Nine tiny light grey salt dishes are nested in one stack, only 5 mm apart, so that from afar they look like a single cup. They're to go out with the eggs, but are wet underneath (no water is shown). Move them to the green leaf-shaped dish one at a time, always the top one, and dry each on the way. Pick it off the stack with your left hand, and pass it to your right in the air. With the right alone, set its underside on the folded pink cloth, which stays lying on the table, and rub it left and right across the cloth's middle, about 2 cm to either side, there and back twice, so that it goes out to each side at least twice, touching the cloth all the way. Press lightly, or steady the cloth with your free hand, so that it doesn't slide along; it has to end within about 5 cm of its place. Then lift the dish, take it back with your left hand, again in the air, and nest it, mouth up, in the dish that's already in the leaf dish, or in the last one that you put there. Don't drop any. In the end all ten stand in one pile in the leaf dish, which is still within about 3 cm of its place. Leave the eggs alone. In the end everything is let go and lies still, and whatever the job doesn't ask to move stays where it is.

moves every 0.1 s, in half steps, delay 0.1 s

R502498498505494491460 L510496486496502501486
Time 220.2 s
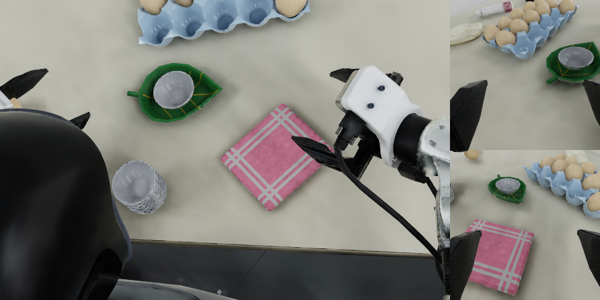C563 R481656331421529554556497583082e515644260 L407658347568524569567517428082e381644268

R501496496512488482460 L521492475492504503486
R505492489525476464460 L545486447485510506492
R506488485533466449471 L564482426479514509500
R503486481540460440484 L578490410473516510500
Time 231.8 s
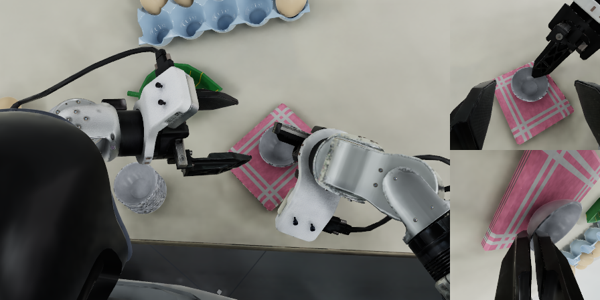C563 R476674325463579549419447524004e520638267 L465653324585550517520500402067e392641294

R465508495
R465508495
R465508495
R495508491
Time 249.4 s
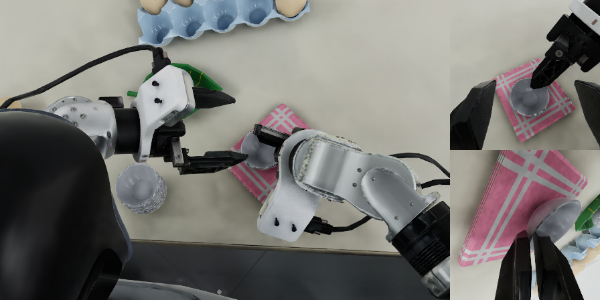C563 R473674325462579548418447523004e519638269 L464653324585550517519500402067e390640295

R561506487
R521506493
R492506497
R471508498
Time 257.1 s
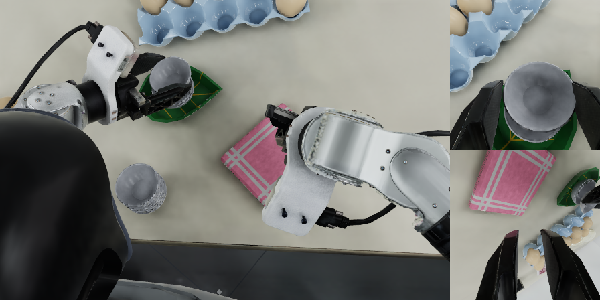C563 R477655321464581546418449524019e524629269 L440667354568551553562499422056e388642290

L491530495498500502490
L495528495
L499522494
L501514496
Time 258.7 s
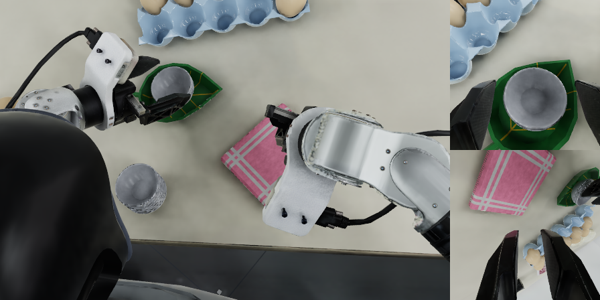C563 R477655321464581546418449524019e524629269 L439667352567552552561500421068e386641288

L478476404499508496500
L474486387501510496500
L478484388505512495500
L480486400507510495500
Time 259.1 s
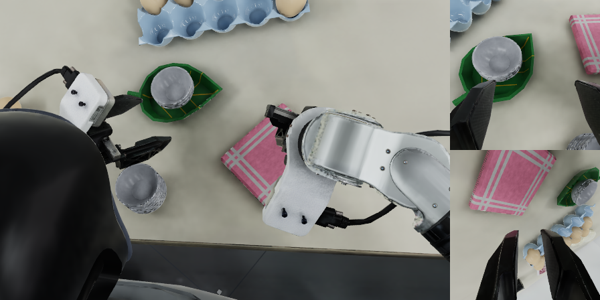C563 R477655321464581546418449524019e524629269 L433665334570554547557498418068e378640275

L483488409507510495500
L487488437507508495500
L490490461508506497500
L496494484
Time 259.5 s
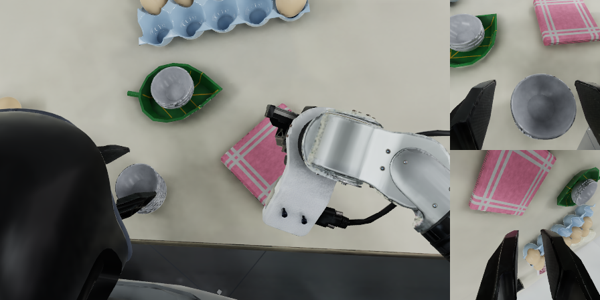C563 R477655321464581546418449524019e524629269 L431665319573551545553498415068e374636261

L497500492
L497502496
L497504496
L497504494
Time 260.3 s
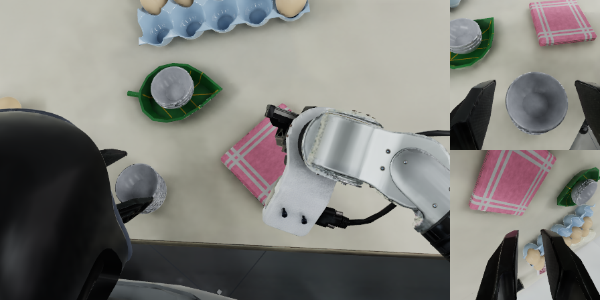C563 R477655321464581546418449524019e524629269 L430664317575549545552500414068e374635258

L500510498
L500520498
L500524498
L500524498
L502514498
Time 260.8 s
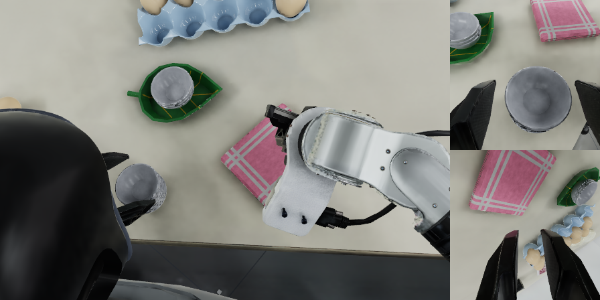C563 R477655321464581546418449524019e524629269 L430666318574549545552500415068e374636257

L502506498
hold
hold
L502500500500500500477
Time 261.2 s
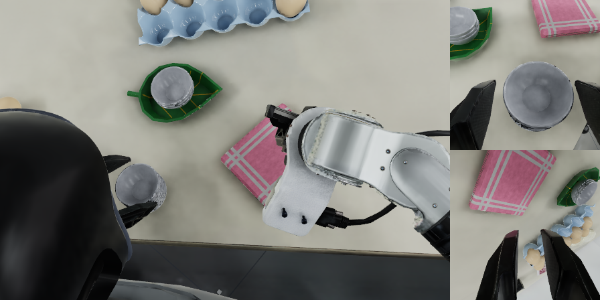C563 R477655321464581546418449524019e524629269 L430668317574550545552499415068e375636257

L502500500500500500477
L502500500500500500488
L502500498500500500490
L502500498500500500490
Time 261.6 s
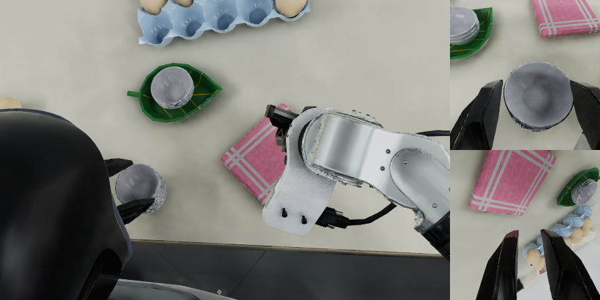C563 R477655321464581546418449524019e524629269 L430668317574550545552500415056e375636257

L502500500500500500490
L502480500
L500462500
L521448505500508500490
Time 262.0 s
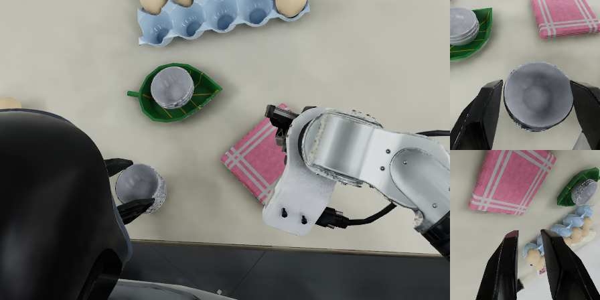C563 R477655321464581546418449524019e524629269 L430666317574550545552500415056e375636258

L540448511500512500490
L581466517498520500490
L609490515494526501490
L625512515492530501490
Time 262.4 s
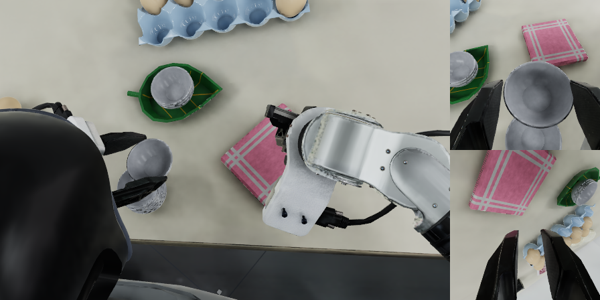C563 R477655321464581546418449524019e524629269 L441656321579548539543503410056e376637270

L623528513488528504490
L613530514491526507490
L601528518495522509490
L569524517497516506490
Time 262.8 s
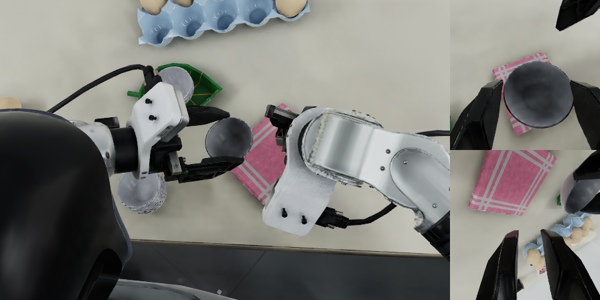C563 R477655321464581546418449524019e524629269 L464657324585548522526500403056e389642290

L544516514499510504490
L520506511
L509496509
L503492508
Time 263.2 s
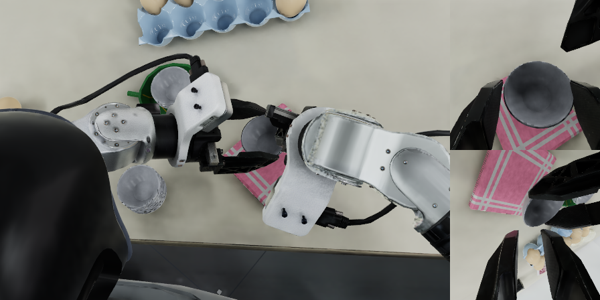C563 R477655321464581546418449524019e524629269 L471661325585551516520498402056e396642296

L503490508
L503490508
L503490508
L503492508
L501494506
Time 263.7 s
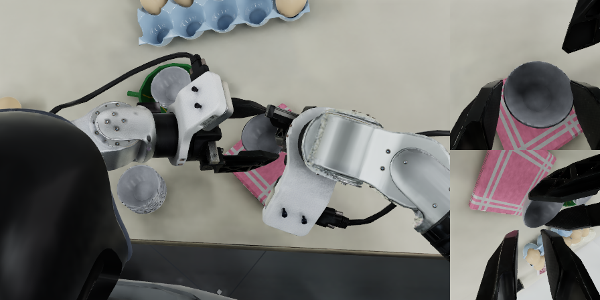C563 R477655321464581546418449524019e524629269 L471660325585550516520499402056e396642296

L501496504
hold
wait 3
R497508505
R495516509
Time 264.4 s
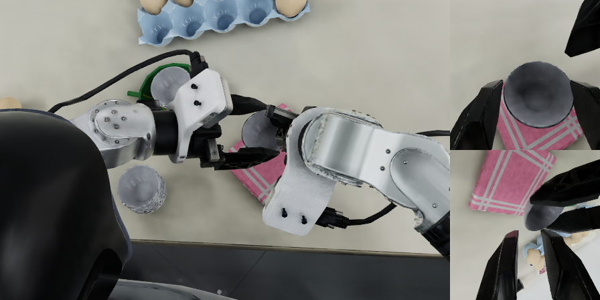C563 R477655321464581546418449524019e524629269 L472660326585550517520499402056e396642296

R490530516
R487540520
R488534518
R494526513
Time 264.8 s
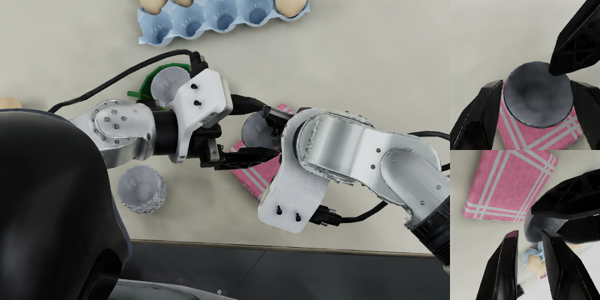C563 R474660323463581546418448525019e522632271 L472660326585550517520499402056e396642296

R497512508502500498480
R497506505502500498480
R496500503502500500493
hold
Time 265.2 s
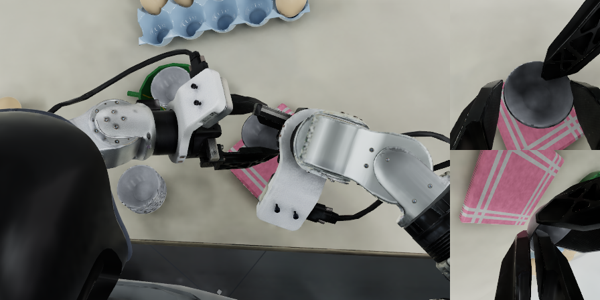C563 R474662325464581547418449525004e521633272 L472660326585550517520499402056e396642296

hold
hold
L502500498500500500514
L502500498500500500513
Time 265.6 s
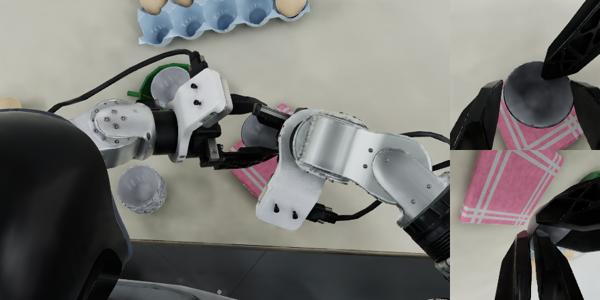C563 R474662325464581547418449525004e521633272 L471660326585550517520499402057e396642296

L500500498500500500509
L500500500
hold
hold
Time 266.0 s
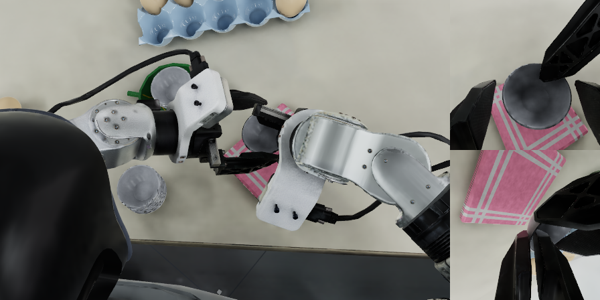C563 R474662325464581547418449525004e521633272 L472659326585550517520500402068e396642296

R498514500 L490496497
R498528498 L481488497
R502554498 L466476491
R502572498 L458468488
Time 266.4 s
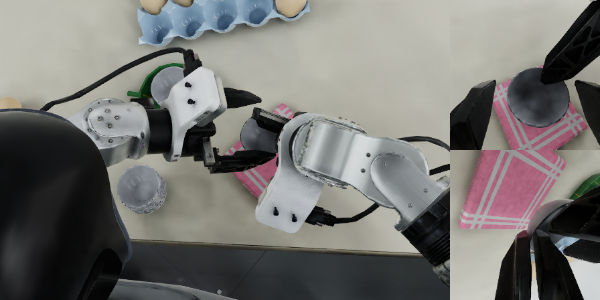C563 R473665325463580547418448525004e521635271 L470658326585550518520500402068e395641296

R502562500 L464472489
R504546499 L477480491
R494524501 L487492494
R484514500 L494500497
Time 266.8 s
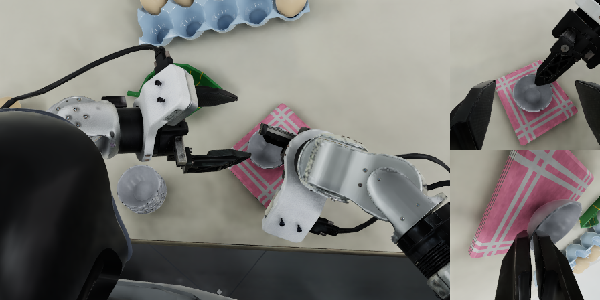C563 R473674325464580548418448524004e519638269 L464653325585549518520501402068e390639295

R480510499 L497502496
R479510497 L498504498
R479510495 L496504499
R479510495 L498504498
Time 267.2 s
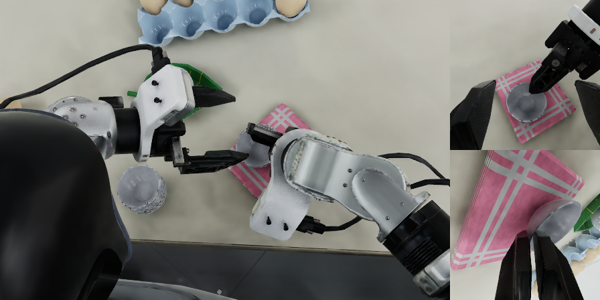C563 R469674326463579548418447524004e517639270 L464653324585549517520500402068e390639295

R505510491 L498504498
R529510488
R559508486
R577508485
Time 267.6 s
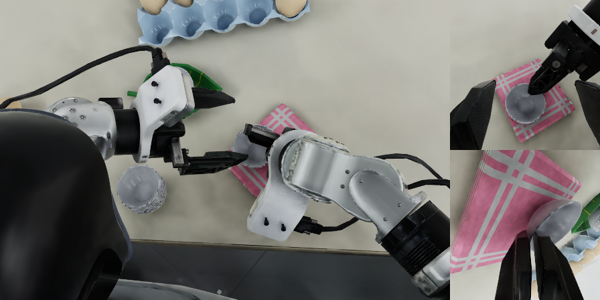C563 R470674326462579549418447523004e517639270 L464653324585550517520500402068e390639295

R573508486
R561508487
R521508491
R493508495
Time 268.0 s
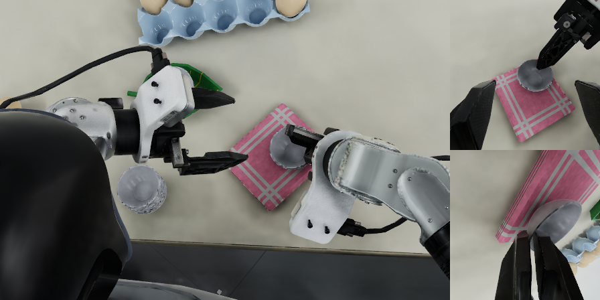C563 R480674324463579549418447523004e522634266 L464653324585550517520500402068e390639295

R473508498
R467510497
R469510496
R469510494
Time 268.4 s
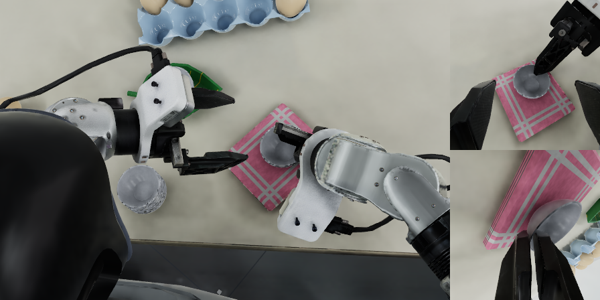C563 R476674325463579548418447524004e521636267 L464653324585550517520500402068e390639295

R469510494
R467510495
R469510496
R469510496
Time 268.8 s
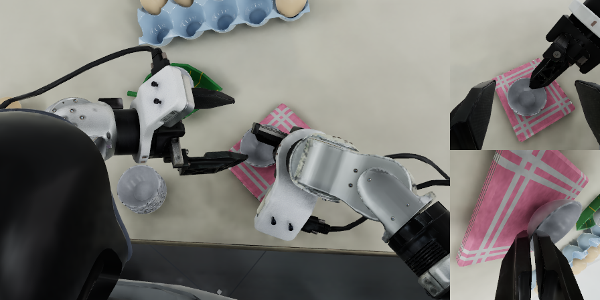C563 R470674326463579548418447524004e518639270 L464653324585550517520500402068e390639295

R497510492
R527510490
R561508485
R577508485
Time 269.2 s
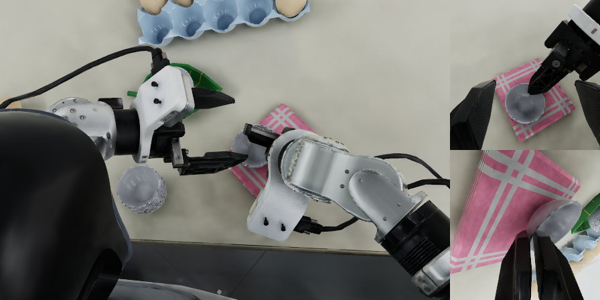C563 R470674326462579549418447523004e517639270 L464653324585550517520500402068e390639295

R571508486
R559508488
R523508491
R493508495
